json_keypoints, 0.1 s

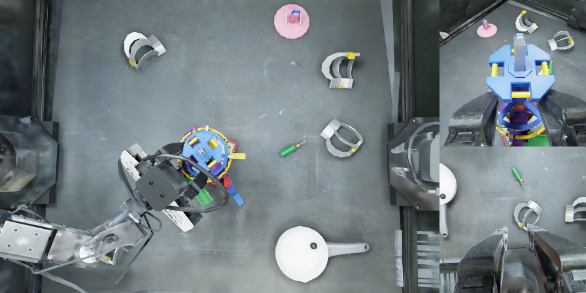R 3 -276 240, 2 42 -91, 100 0 2, 22. L 13 37 208, 60 -64 -48, -74 -67 -2, 31. Camera -4 6 721, 6 0 -100, 0 -100 0
{"right": {"points": [0.9, -327.1, 348.9, -17.6, -276.2, 239.7, 24.2, -276.3, 240.7]}, "left": {"points": [-58.7, 114.3, 265.5, -5.9, 19.9, 207.6, 31.7, 54.1, 208.6]}}

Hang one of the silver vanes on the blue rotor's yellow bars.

{"right": {"points": [0.9, -327.0, 348.9, -17.8, -276.2, 239.8, 24.3, -276.3, 240.7]}, "left": {"points": [-77.4, 131.9, 278.1, -25.0, 37.9, 219.1, 13.2, 72.0, 221.0]}}
